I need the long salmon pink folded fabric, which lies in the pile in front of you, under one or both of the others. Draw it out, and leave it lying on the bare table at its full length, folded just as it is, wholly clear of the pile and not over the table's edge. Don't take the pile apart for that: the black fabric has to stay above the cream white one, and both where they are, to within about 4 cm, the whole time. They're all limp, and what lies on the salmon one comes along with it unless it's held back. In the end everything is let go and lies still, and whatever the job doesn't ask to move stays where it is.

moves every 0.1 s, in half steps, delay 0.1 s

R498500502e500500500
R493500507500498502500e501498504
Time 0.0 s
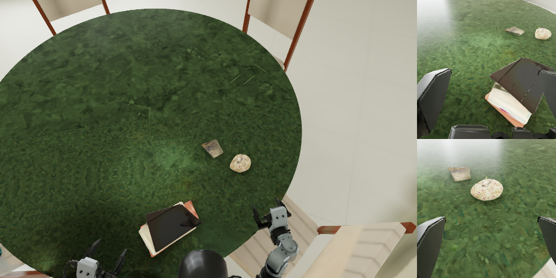C561 R551738319474529592597503526082e547751250 L429718280533525591594498467082e430739224

R483498513502494502500e503498509
R474498522501490504500e504496513
R462494530503488507500e505494519
R453490537503484509500e506492525
R443492539501482508500e505490529
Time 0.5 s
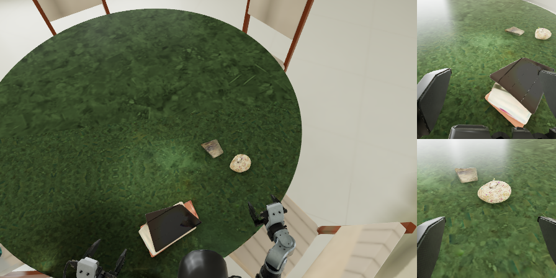C561 R546739322469529591595506531082e547751252 L429718280533525591594498467082e430739224

R436492540498480510500e504488533
R428496538496480510500e504486533
R425498538496480511500e504484533
R417500534494480511500e506482536
R415498532492480511500e506480538
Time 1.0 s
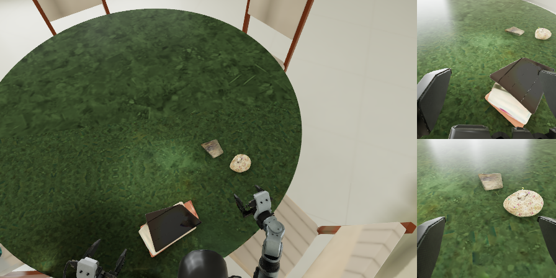C561 R531740331455530584589514543082e549748259 L429718280533525591594498467082e430739224

R414500526488480508500e505478541
R415504520485482507500e503476541
R420510515481482507500e503474539
R425512509479484504500e504472537
R432516505477488502500e504472535
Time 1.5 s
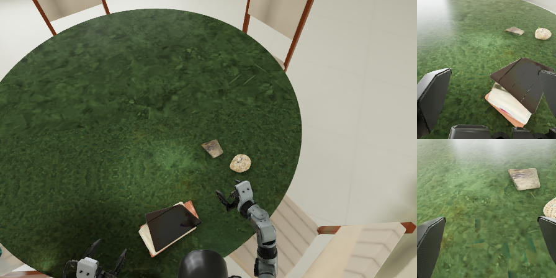C561 R515743335444538574583523551082e550743266 L429718280533525591594498467082e430739224

R438516497478490500500e502472533
R446516495476492498500e502470533
R456514495476494496500e502468533
R466514494477496494500e501468531
R475514492477498492500e501470529
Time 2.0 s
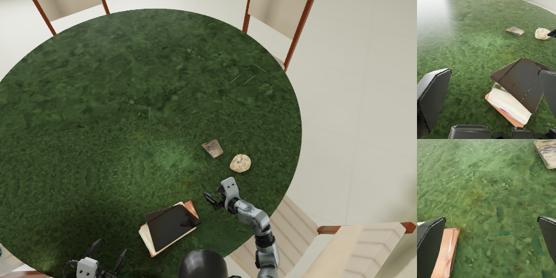C561 R505749334443553562581529550082e550738272 L429718280533525591594498467082e430739224

R483510491477500492500e500470526
R489508492479502490500e500470524
R493506493481504491500e500472522
R497502493483504491500e501472520
R500496498487504494500e499474518
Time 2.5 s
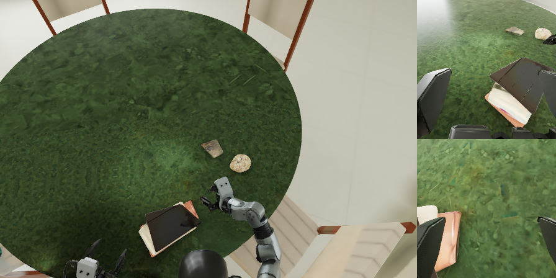C561 R503755331450569552585529543082e551733276 L429718280533525591594498467082e430739224

R502492500489504494500e499476516
R502488502493504495500e500480514
R502484502494502497500e498482512
R499480506e499488508
R499478508e499490506
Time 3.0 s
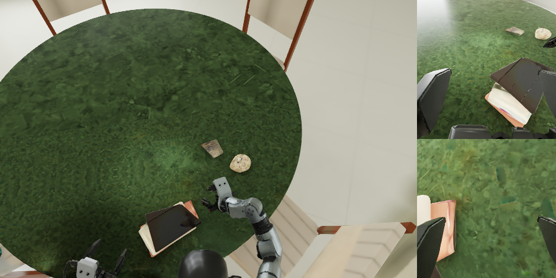C561 R504757329455576547588528539082e551730278 L429718280533525591594498467082e430739224

R498478510
R498476510506502503500
R496476511506502503500
R496476511505500505500
R496480510505500505500
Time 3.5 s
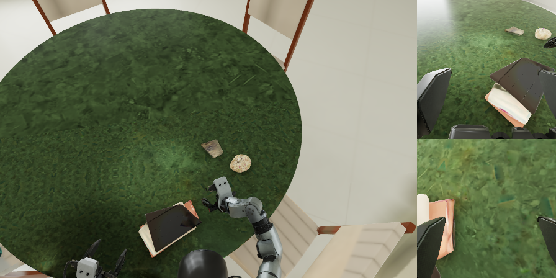C561 R504757329455576547588528539082e551729279 L429718280533525591594498467082e430739224

R499488506
R501494504
R500496502
R498496502
hold
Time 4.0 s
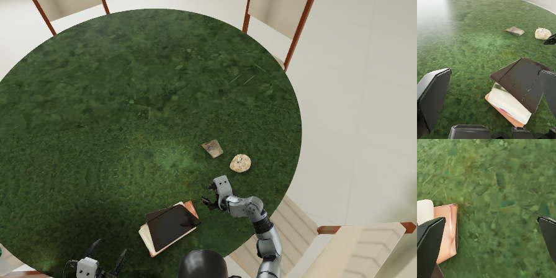C561 R504755330454575549588529539082e551729279 L429718280533525591594498467082e430739224

hold
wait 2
R496502497498500500490 L501510506495492495491
R490504496496498499490 L502520513491482492491
R489506496496498497494 L505526517487478492494
R489510494494498497491 L509528516487482492490
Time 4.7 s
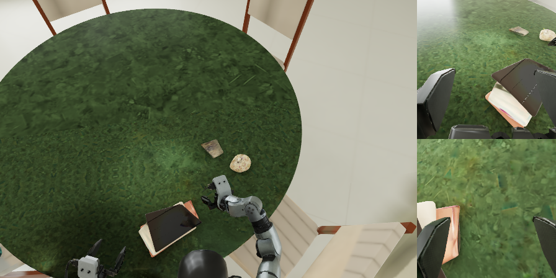C561 R503754330454574549587529539072e550729279 L428721282525528593597494476074e430739224

R489512492494498497491 L514526515490486490491
R489512492494498497495 L511526516491484490495
R489510492 L510524512491486490500
R489510492496498499491 L512526512491486490491
R487510494496498499491 L510528512490486490491e512490466
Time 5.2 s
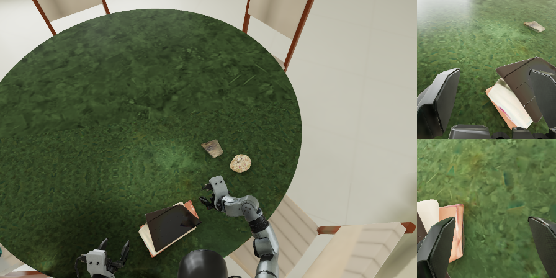C561 R501756329455576547588528539063e548729280 L430727285516534593599488488064e431738220

R487512494494500499494 L512528514490484490495e514484456
R489512494 L509522516493486493500
R491512494496500497491 L513518518497486491491
R489510494496498497491 L512524514493484491491e507484473
R489512494494498497495 L512528512491484490494e505476468
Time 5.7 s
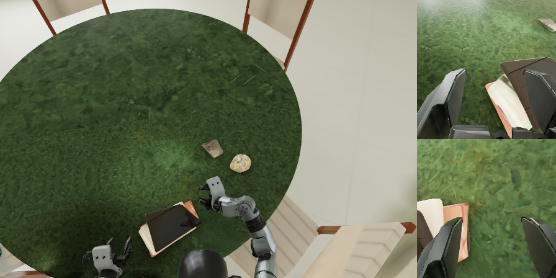C561 R498757328455577545587529539047e546730280 L431734288505542591598481504050e433736214

R491512494 L510524512493486493500
R493512495496500497491 L510520514495484491491
R491512494496498497491 L510526512493482491492
R491514494496498497494 L510530510491482490495
R491514494 L511526508491484492500e495484493
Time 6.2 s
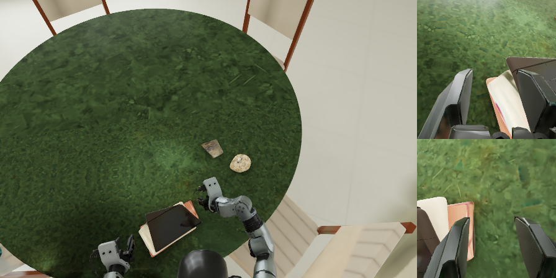C561 R495759328455578543587529539038e544730281 L432740290496548588595476518041e434734211

R491512494496500497491 L509526506491484492491e493484495
R493512495494500497491 L511524506493484493491
R493516495495500495495 L509524508493484493495
R493512495 L507522505493486495500
R494512497 L506518503495488495500e491492503
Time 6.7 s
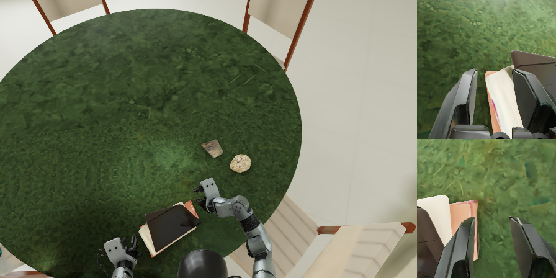C561 R494760327455579541587529539029e543730281 L434746291489554584591472530032e433733211

R496510497498498498500 L508516503494490497500e492490501
R496510497 L504514503496490497500
R495510495 L506512503496490497500
R495510495496498497500 L504512501496490497500
R494508497 L504512501496492499500
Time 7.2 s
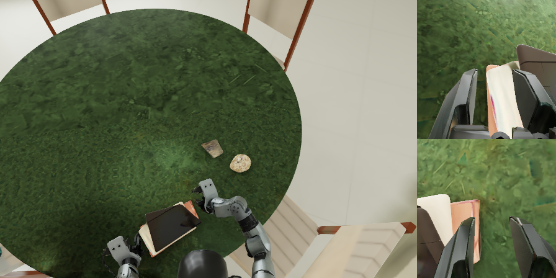C561 R492761327455580541587529539029e542730281 L435750291485559580588470538032e432733212

R497510495 L502510500498494500500e495494503
R497510495 L502508500498494500500e494492501
R497508495 L502506502498494500500
R499508496 L503502505500494500500
R499508496 L502500502
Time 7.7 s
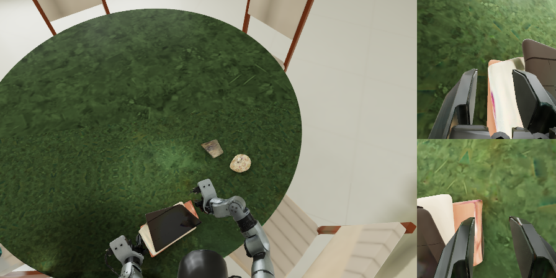C561 R491762327456580540587529539029e541730281 L436753291483562577585470543032e431733213

R499508496 L502502500500496500500
R499510496496500497500 L502502500498494500500
R501510496 L502502500498492498500e493496507
R500508498 L502502500498492498500e491494507
R498504498 L504504501498492498500
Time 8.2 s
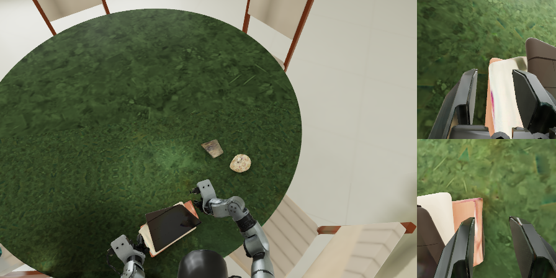C561 R491763326456581539588529539029e540730281 L436755291480564574582469548032e431734215

R496504499498498498500 L502502500498492498500
R496504499 L502502500498492500500
R496504497 L502502500496492499500
R498504498 L504502501498494498500
hold
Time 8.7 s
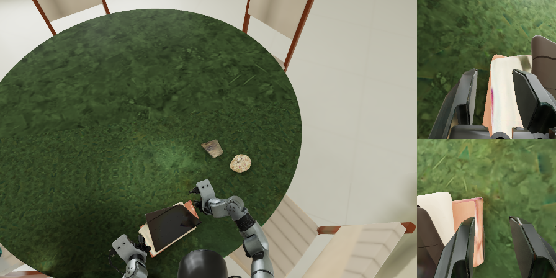C561 R491764326457582538588528539029e540730281 L437757291477567571578470554032e430735217

hold
L502496502
L500494502
L502494502
L500496500
